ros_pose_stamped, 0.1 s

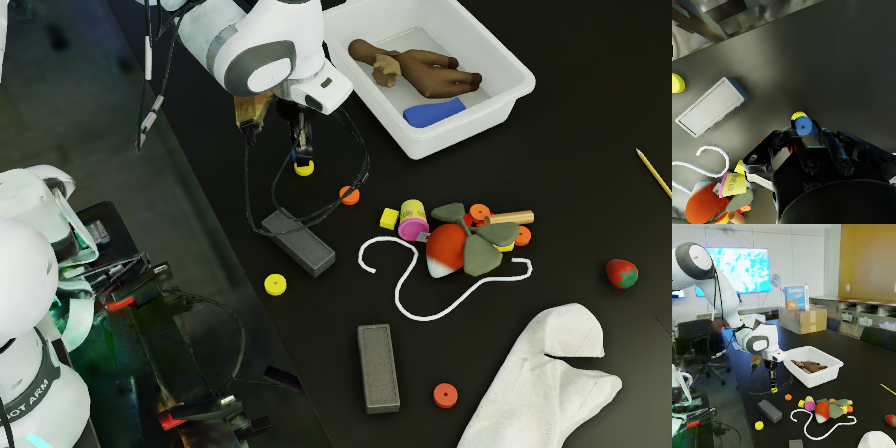R 511 313 45, 2 2 -100, 33 95 2, 33. Camera 160 -499 1048, 27 52 -81, 89 -46 0
pose: {position: {x: 0.5115, y: 0.3135, z: 0.0445}, orientation: {x: 0.165, y: 0.986, z: 0.011, w: 0.006}}
gripper: {position: 0.0332}

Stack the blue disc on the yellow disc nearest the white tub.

pose: {position: {x: 0.5148, y: 0.3154, z: 0.0326}, orientation: {x: 0.174, y: 0.985, z: -0.004, w: -0.001}}
gripper: {position: 0.0001}
